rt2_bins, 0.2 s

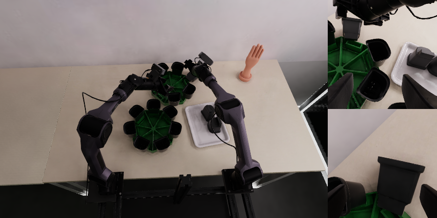R 615 -140 102, 65 3 -76, -48 -76 -44, 89. L 423 22 222, 40 -70 -59, -82 -56 11, 62. Camera -178 41 1010, 50 0 -86, -1 -100 -1

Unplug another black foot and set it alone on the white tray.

0 129 127 126 134 128 117 26 120 131 134 129 120 124 97
